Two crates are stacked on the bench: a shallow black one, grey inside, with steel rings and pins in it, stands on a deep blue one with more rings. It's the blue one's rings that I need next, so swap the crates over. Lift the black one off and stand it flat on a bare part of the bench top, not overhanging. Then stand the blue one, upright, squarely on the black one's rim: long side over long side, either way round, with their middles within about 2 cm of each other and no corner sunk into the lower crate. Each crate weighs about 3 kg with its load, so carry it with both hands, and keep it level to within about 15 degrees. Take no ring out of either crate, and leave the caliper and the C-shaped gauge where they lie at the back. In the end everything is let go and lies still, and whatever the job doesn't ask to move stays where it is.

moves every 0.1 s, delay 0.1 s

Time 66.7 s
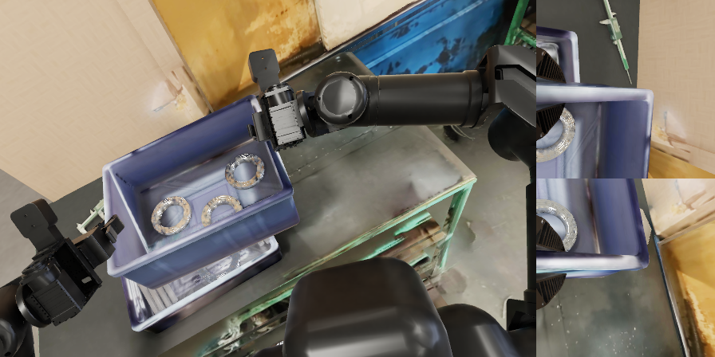C555 R462656382464577552593522530021e565616332 L378652334479562576594490534019e375655226

R486503494499497500490 L492502489499497503490
R486504493499497500490 L492502489499498503490e502499489
R486504492499497500490 L491503489e502497488
R485504492499497500490e490508503 L491503488499499503490
R485505492499497501490e490509503 L491504489498498502490
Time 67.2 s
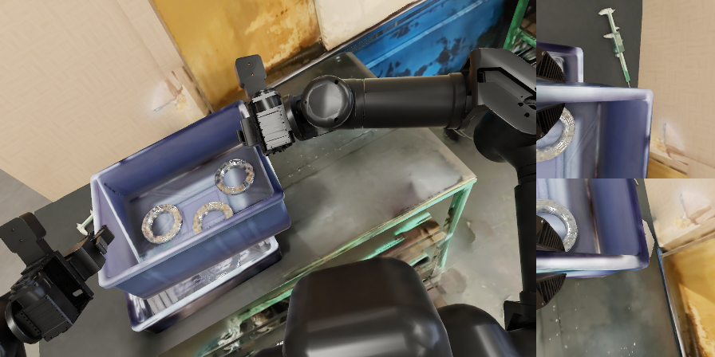C555 R454656380461577551591523535020e560616332 L373652328475561575592490538019e376657222

R486504492499497501490 L492504490498498502490
R487504491 L491504491
R487503491 L490504491e502496489
R488504491499498500490 L491504492499499502490e502494488
R489504492 L493504492498499503490
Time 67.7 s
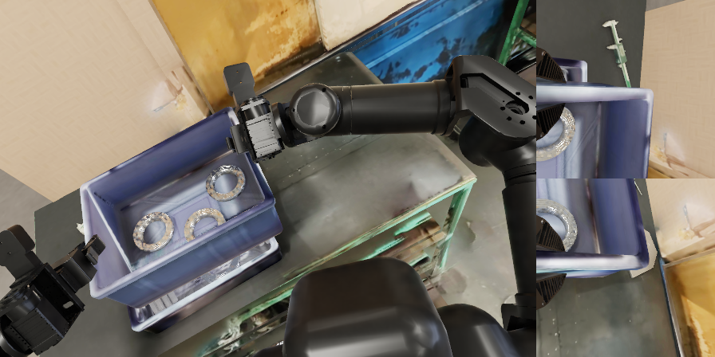C555 R448657378459577550590523537020e556618333 L369652323473561574591491540019e377659218

R491504492 L494504494498499503490
R492504493499498500490 L495504495
R493504494 L496504496
R493505494 L495504496e501494492
R494505493e496507502 L496505496e502494491
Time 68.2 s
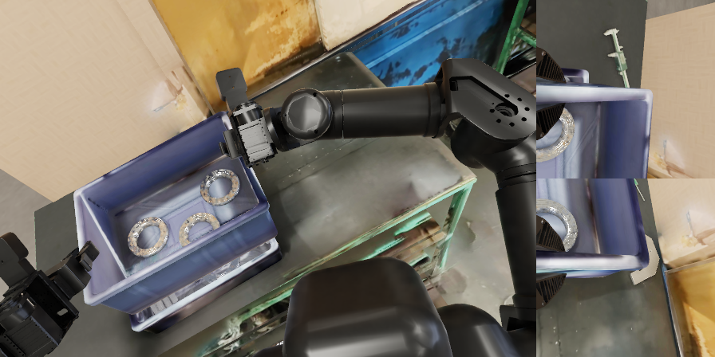C555 R445658376458577549589524539020e553618333 L366652320472561574591492542019e378659216

R494506493e496507502 L496505496
R494505493 L496505497
R495504494498499501490 L496504497
R495504494 L497503497
R495503495 L497503497
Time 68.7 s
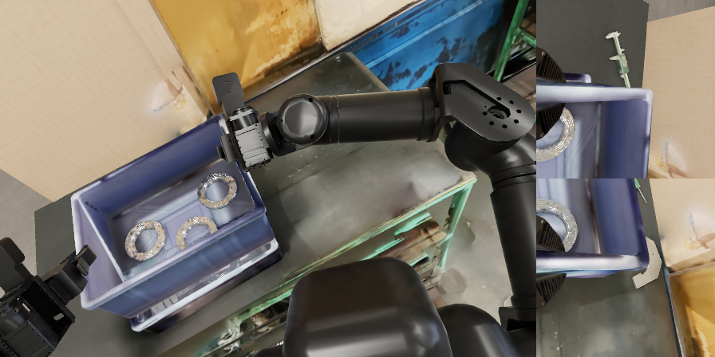C555 R443659375458577548589524539020e551620333 L364653319472562574591492542019e379658214

R496501495 L497502498
R496503496 L498503499e501495494
R496504496 L498504499e501495493
R496505495 L498506498
R497505495 L498507498
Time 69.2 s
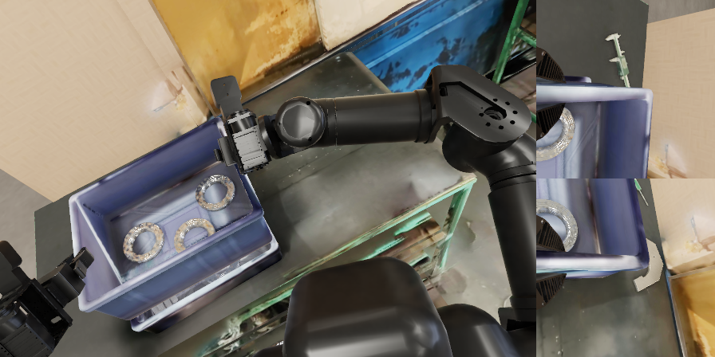C555 R441660374458577548589525539020e550620333 L363654318472561574591492542019e379657212

R497506495 L498507498
R497506496 L498507499498500502490
R497506496 L499506499498500502490
R498505496 L500505499
R498504497 L500504500
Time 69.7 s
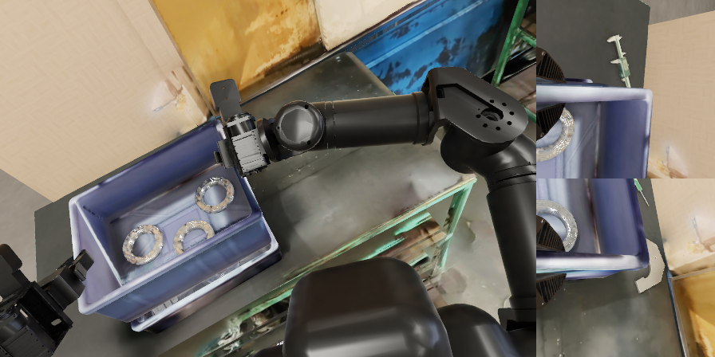C555 R440661373457577548589525539021e550621333 L362655317472561574590492542019e380658211

R498504497 L500504500
R499503497 L500504500
R499503497 L500504500
R499503497 L500504500
R499503497 L501503500
R499502497 L501502500
R499501498
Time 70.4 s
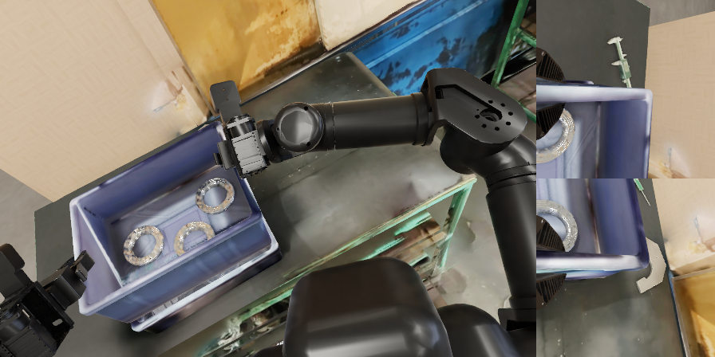C555 R440662373458577548589525539021e549622333 L362656317471562573590494542018e380658211

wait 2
R499502499 L501502500
R499504499 L501504500
R498505499 L501505499499499500490
R498504500500499500490 L502504499
R498503500 L502503500
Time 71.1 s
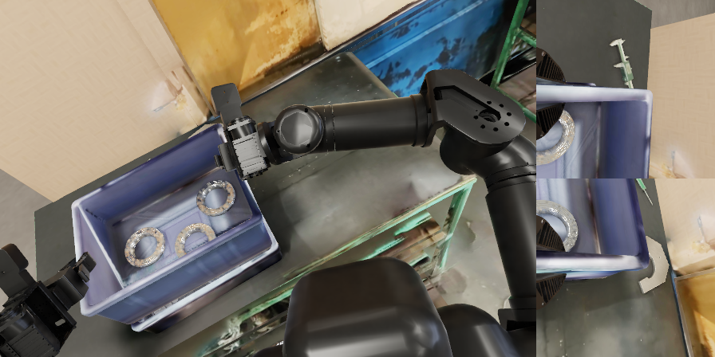C555 R440664372458577547589525539021e549622333 L362657317469563572590495543018e380659211

R499502500 L502503500
R499503500 L502503500
R499504500500499500490 L502503500
R499504500 L501503500
R499503500 L501503500e502498494
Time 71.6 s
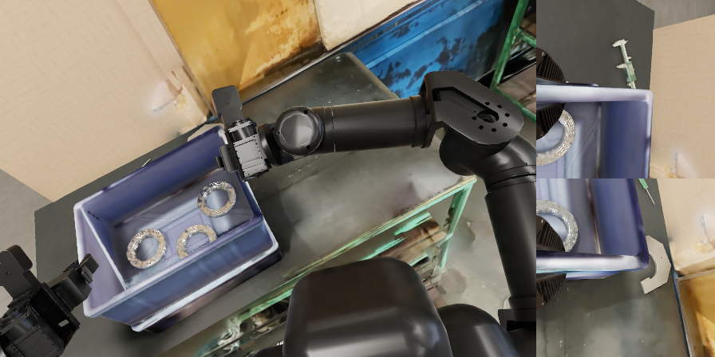C555 R440665373457578546588525540021e549623333 L362659317469563571590495543018e381659210

R499503499 L502502500e502497494
R499504499 L502502499
R499506499 L502504500
R500506499 L502504500
R500505499 L503503499
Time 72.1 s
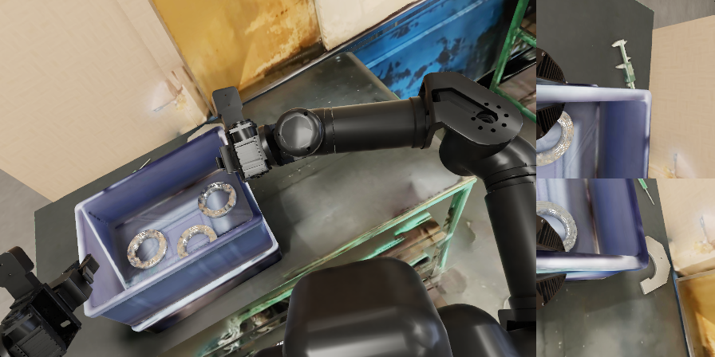C555 R440666373457577547588525540021e549623334 L361660317469562572590495543018e381659209

R500504499 L503503499
R500504499 L503503499
R500504499 L503503499
R501504499 L503503500
R501504499 L503503500
R501504498 L503503500
R501503498 L503502500
R501503498499500499523 L503502499499501499526
R501503498499500499523 L503502499499501499526
R501503499499499499520 L502503500499500499523
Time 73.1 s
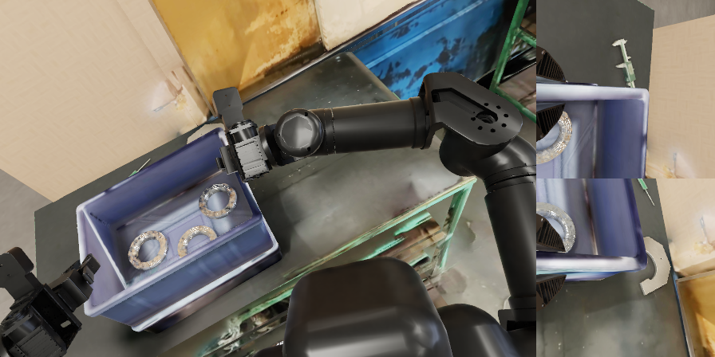C555 R439666373457577547588526540029e549624334 L362660317469562572590494543027e381659209

R501504500500500499508 L500504499499500499509
R502503501 L500504499
R502504500 L499503499
R501502500
hold
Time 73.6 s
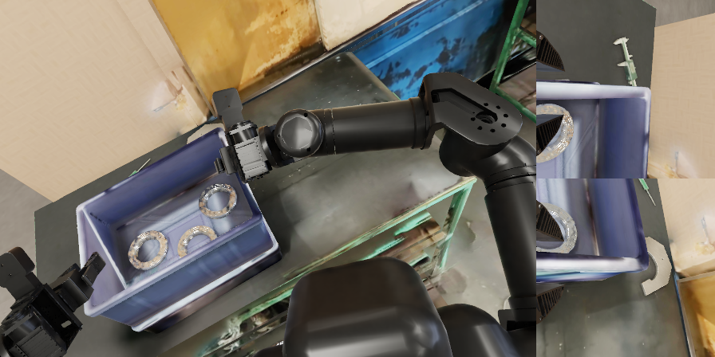C555 R439667372457577546588525540043e549623334 L362661317470563572590494543043e381659209

R501494499 L500493498
R502487498 L500486497
R505470493 L502472493
R509459490 L504462487
R510455485500499501513 L505458483501500501513
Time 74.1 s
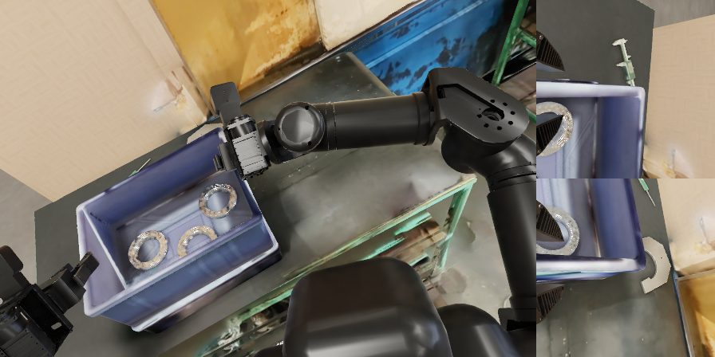C555 R441660370458578546589525539043e550621333 L363653314471563572590493543043e380655209

R511458481500499501513 L506460480500500501513
R509468484501500501509 L505470483500500501509e502478490
R507478488 L504480488e504481487
R504489494 L501492493
R501494499 L500498498
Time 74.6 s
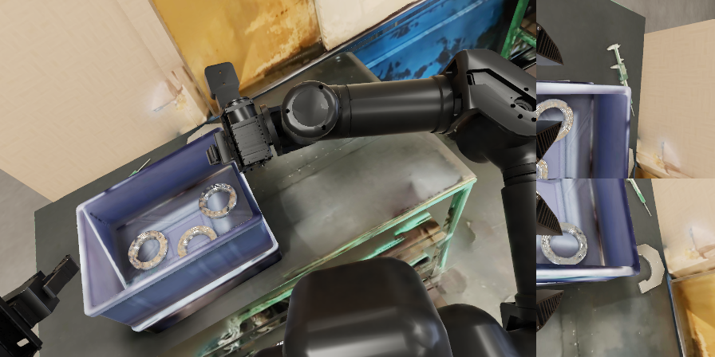C555 R446645363457578546588525540055e555614331 L366638306470563572590494543055e380646206

hold
hold
hold
hold
hold
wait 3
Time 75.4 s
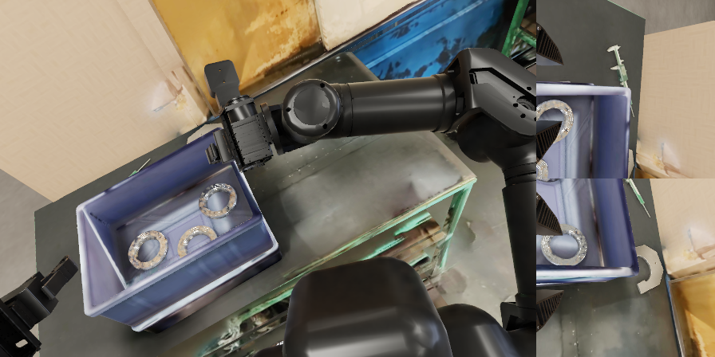C555 R446644363457578546588525540055e555613331 L366638306470563572590494543055e380645206

hold
hold
hold
hold
hold
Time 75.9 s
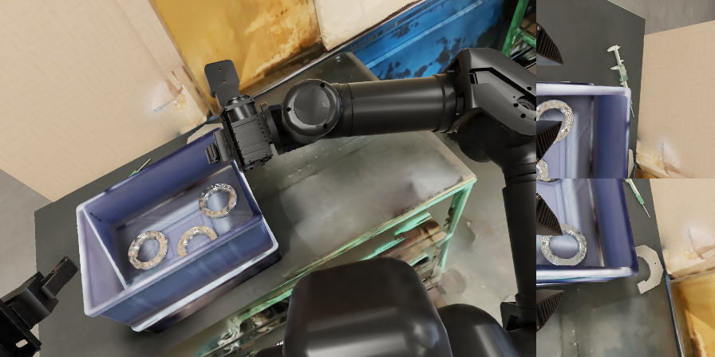C555 R446644363457578546588525540055e555613331 L366638306470563572590494543055e380645206

hold
hold
hold
hold
hold
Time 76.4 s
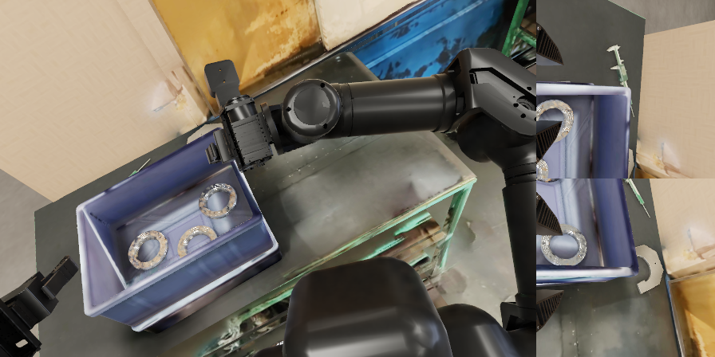C555 R446644363457578546588525540055e555613331 L366638306470563572590494543055e380645206

done
